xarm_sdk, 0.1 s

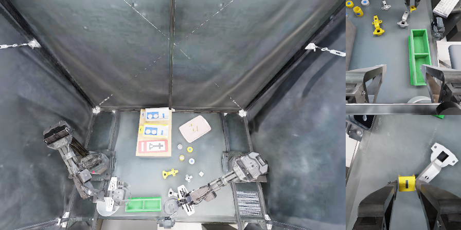R -210 -77 48, -13 27 -95, 92 39 -2, 24. L -173 222 179, 1 -60 -80, -100 0 -1, 62. Camera -164 1 1135, 44 -2 -90, 1 -100 3
right.set_servo_cartesian([-210.5, -76.6, 48.2, -179.0, -17.5, 112.7])
right.set_gripper_position(329)
left.set_servo_cartesian([-172.6, 221.7, 179.0, -179.2, -37.2, -90.4])
left.set_gripper_position(840)

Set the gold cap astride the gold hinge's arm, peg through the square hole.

right.set_servo_cartesian([-171.5, -72.3, 63.1, -178.6, -20.2, 111.2])
right.set_gripper_position(0)
left.set_servo_cartesian([-172.5, 221.7, 179.0, -179.2, -37.1, -90.3])
left.set_gripper_position(845)
